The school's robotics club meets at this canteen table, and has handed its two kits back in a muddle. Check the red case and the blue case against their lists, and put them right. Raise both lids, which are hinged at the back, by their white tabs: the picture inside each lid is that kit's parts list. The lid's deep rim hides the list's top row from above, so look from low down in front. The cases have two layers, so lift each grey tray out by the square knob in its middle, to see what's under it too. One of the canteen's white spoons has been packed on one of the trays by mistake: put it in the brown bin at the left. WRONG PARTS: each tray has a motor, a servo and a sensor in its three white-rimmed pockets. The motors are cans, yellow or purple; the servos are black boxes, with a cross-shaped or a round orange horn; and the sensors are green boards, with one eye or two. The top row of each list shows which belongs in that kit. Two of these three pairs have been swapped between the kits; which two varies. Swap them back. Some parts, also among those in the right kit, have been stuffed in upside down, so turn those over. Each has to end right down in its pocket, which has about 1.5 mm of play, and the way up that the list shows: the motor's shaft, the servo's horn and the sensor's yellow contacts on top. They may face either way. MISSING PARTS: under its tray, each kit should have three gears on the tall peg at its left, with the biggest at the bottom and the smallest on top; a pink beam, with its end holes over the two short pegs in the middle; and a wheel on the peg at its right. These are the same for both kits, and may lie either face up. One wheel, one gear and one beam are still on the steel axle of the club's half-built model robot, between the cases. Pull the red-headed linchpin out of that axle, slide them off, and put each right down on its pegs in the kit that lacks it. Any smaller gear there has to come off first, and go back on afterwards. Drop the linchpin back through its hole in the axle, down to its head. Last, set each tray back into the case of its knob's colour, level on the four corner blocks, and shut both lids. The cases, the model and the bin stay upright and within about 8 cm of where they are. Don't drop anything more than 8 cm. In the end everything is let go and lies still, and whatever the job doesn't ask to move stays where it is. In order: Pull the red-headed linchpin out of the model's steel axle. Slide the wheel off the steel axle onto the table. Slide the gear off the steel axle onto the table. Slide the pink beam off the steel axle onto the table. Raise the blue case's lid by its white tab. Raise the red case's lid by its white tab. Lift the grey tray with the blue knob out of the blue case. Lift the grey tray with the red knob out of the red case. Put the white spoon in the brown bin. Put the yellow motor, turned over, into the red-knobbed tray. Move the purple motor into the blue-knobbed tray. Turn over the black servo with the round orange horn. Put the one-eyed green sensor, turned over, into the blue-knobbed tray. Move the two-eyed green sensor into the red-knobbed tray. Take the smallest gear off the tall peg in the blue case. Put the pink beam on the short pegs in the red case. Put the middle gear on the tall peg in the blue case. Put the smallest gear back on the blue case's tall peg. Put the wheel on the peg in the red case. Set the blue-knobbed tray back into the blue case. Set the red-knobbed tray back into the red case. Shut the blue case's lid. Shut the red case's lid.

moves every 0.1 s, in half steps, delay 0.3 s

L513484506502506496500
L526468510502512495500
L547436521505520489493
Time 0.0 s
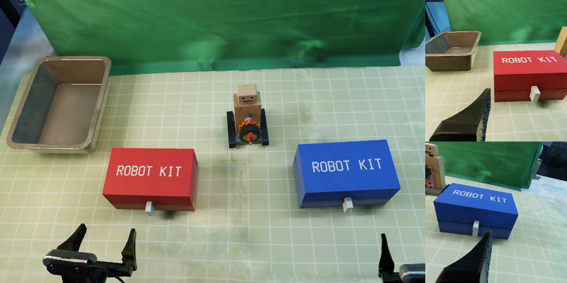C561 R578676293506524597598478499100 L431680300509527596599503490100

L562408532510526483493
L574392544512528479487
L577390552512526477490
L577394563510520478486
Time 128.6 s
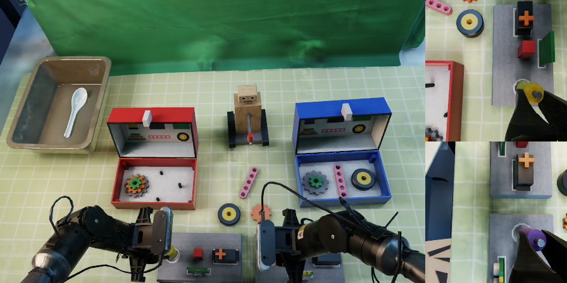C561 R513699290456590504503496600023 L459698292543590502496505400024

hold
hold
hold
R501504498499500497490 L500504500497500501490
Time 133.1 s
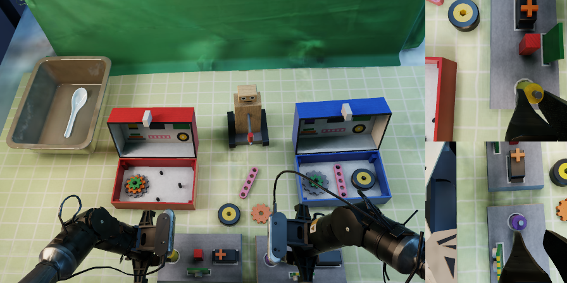C561 R518694291456590504511501599034 L458702292542591500496502400024

R485446515484542521500
R487444514482542520500
R487444514481540522500
R488442512481540522500
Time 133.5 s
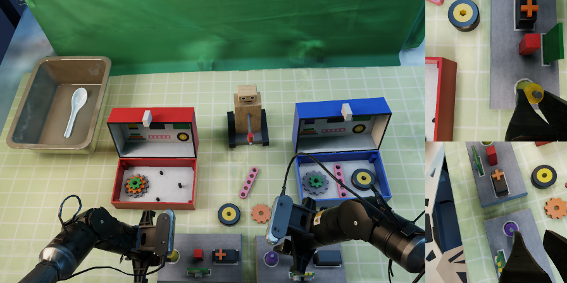C561 R516686295449585508537513592034 L458702292542591500496502400024

R488440512481540522500
R488438512480538524500
R488438512480538524500
R491438511480536524500 L500510500
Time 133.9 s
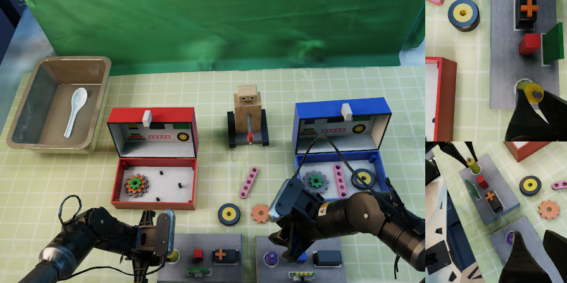C561 R515679299442581513555527579034 L458702292542591500496502400024

R491436509480536524500 L501522503
R491434509480536526500 L501520503
R492434507479536528500 L499514502
R492432507479534528500 L499508502497500501514
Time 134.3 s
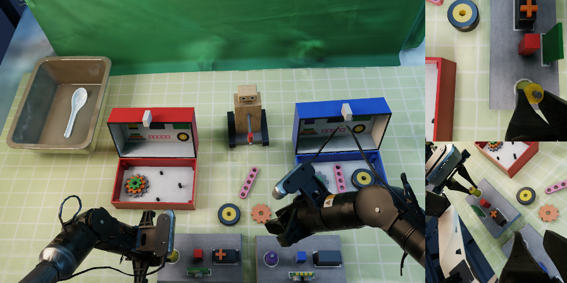C561 R514672301437576516566540564034 L459703291542591500496502400024

R495432506479532528500 L500506500497500501511
R496430505479532528500 L488486501497498501508
R496428505478532530500 L479466502
R497428503478530530504 L480440500
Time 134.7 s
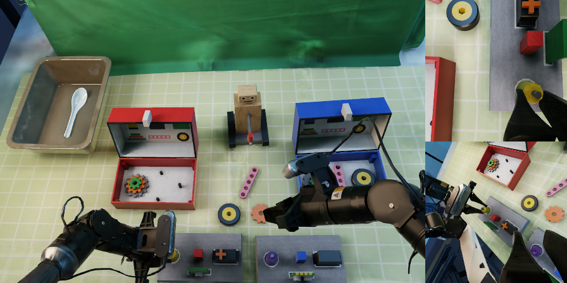C561 R513664304431570521570556543034 L459704292542591501496503400034

R497426501477530531500 L485422495
R498432499479524528500 L520440494
R499438497482520525500 L552464491
R498444495483518523500 L574480491
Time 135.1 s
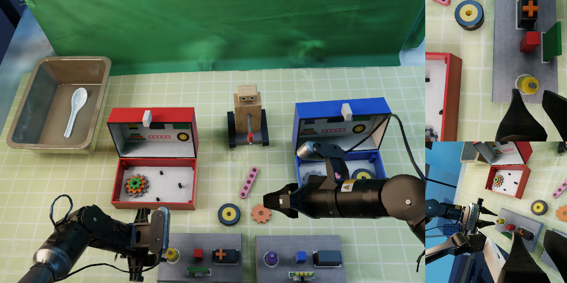C561 R513653306426561527566572518037 L457695293543590502497503400034

R499456493490512517500 L553488500
R499456493491510516500 L556490507
R499452493490512517500 L567492506
R501446494487514520500 L581492505
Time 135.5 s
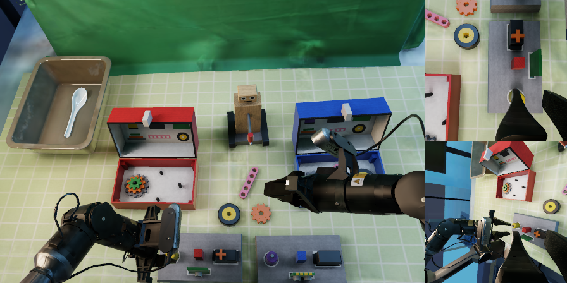C561 R513648307423557529560580505037 L466692290543590499496501400034

R500454491490510517500 L560494507
R500454491490508517500 L560496507
R500452489489510519500 L569498507
R502446490488512521500 L584498507
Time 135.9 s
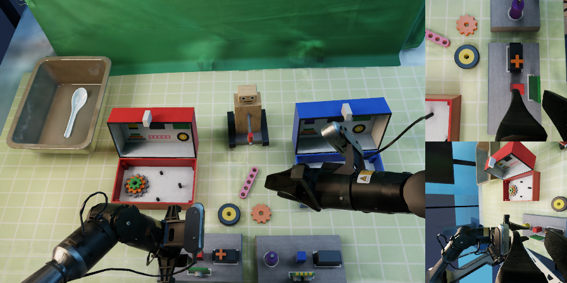C561 R513643308421553532554584494037 L477690290543590499496501400034

R500454489492508518500 L564498509
R500454489490508517500 L565500507
R501450487489508519500 L574500507
R502444486486510522500 L585500505
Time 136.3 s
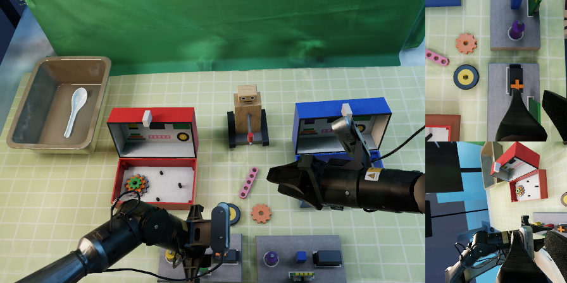C561 R514638308419548534545588484037 L488690290542591499496500400034

R502452486490508517500 L565500507
R502452486490508517500 L565502507503496499500
R502450486489508519500 L575504505
R503444484488508523500 L588504504
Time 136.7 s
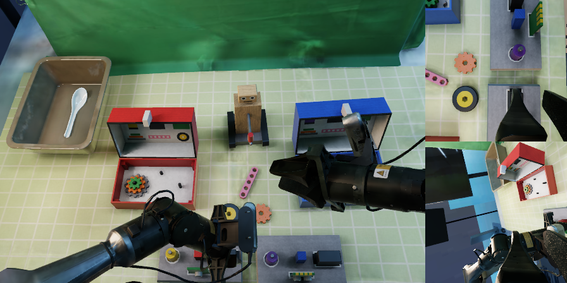C561 R514632308417543536535590474037 L500691289542591499496500400034

R501454483492506518500 L567502506
R501454483490504517500 L567504506
R502450481488506521500 L575508505
R505442480485508524500 L589510502
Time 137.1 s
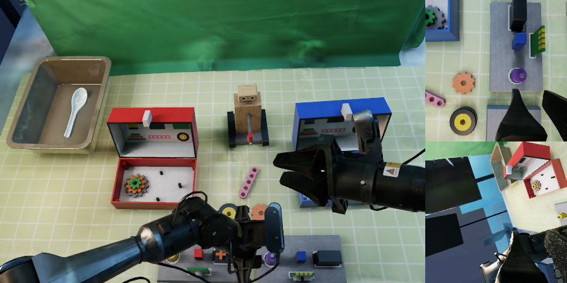C561 R515627307416538538525590465037 L511692289541591499498500400034

R502452481490504517500 L568506504
R502454481493502516500 L562506504
R503458479493502516500 L559508505
R503458479493502516500 L560508503
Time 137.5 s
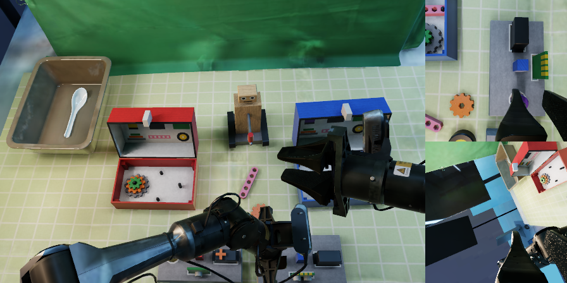C561 R515620307414532540513589456037 L523694289541591499498500400034

R501460478493502515500 L552506501
R500466480494502513500 L543504502
R501472483498500510500 L530502502
R501474483499500508500 L525502502
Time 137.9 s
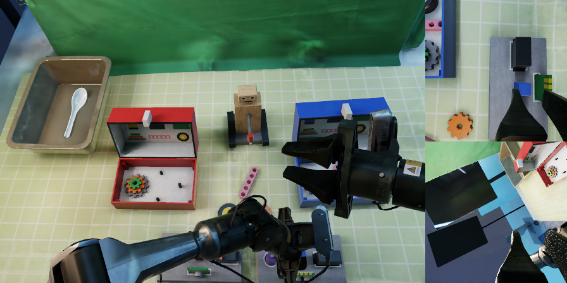C561 R516617306413528541505587450037 L532696289541591499498500400034

R501474483501498507500 L523504502
R499474482499498506500 L524504500
R499474482499498506500 L522504499
R499474482499498506500 L522502499
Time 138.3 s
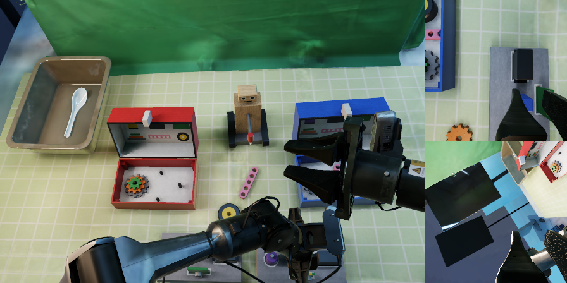C561 R516615305413527541502585448037 L535697289541591500498500400034

R501476483501498507500 L522502501
R501480483502498505500 L515500500
R499482482 L509500500
R498484484 L504500500
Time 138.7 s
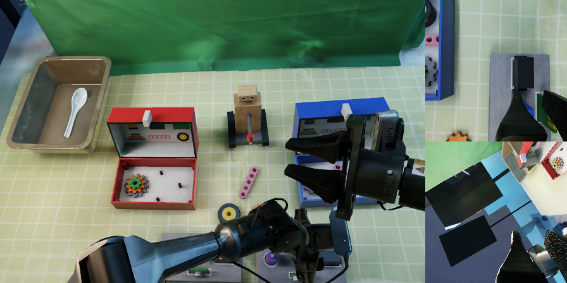C561 R516613305413526541500584446037 L538697289542591500499500400034

R498486484
R498486484
R499488487 L504500500
R500492491
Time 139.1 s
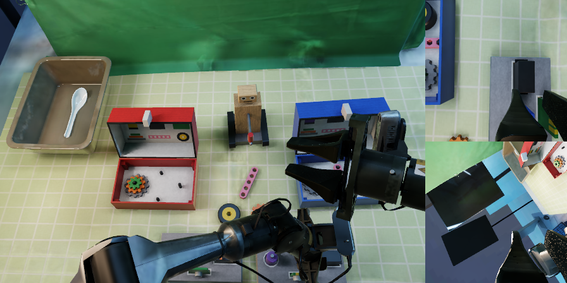C561 R516613305412525541499584446037 L539698289542591500499500400034

R500496496
hold
hold
hold
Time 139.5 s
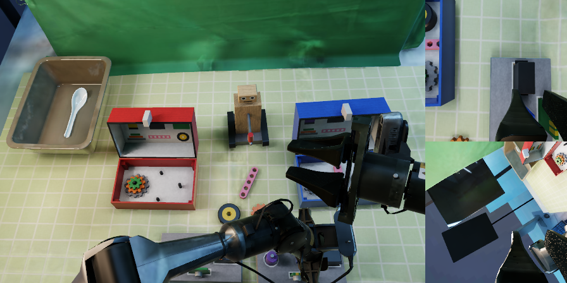C561 R516611303412524540499585447037 L539698289541591500498501400034

L506508501
L513514499501498498500
L518520499
L519520502
L517516506
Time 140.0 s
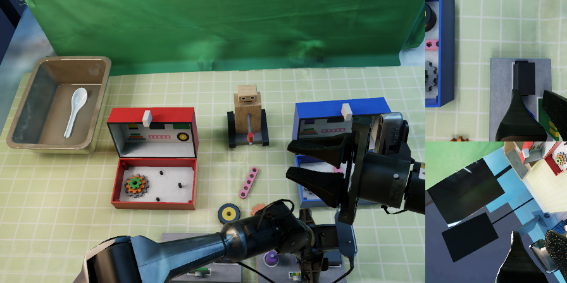C561 R516611303412524541499585447037 L540699289541591500498501400034

L517512506
L515506507
L515506505
L515508505
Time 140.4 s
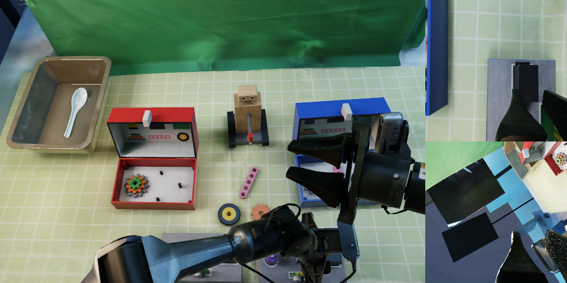C561 R516611303412524541499585447037 L541703288540592500498501400034

L515510505
L514504504
L511500505
L509496504
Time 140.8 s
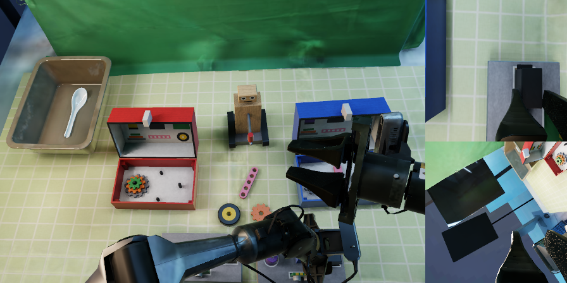C561 R516611303412524541499585447037 L542705288540592500498501400034

L507494503
L507496503
L507496503
L505496502
L504498502
